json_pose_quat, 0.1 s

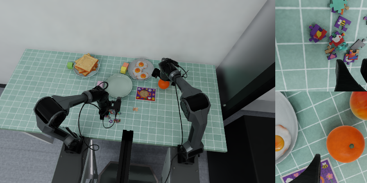R 404 -168 101, 23 -10 -97, -40 -92 0, 99. L 184 162 41, -2 2 -100, -100 2 2, 27. Camera -153 -37 979, 46 3 -89, 9 -100 2
{"right": {"position": [0.404, -0.168, 0.101], "rotation": [0.026, 0.971, -0.201, 0.124], "gripper": 0.099}, "left": {"position": [0.184, 0.162, 0.041], "rotation": [0.000, 0.701, -0.713, -0.014], "gripper": 0.027}}

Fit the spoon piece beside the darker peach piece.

{"right": {"gripper": 0.100}, "left": {"position": [0.185, 0.165, 0.035], "rotation": [-0.003, 0.699, -0.715, -0.006], "gripper": 0.028}}
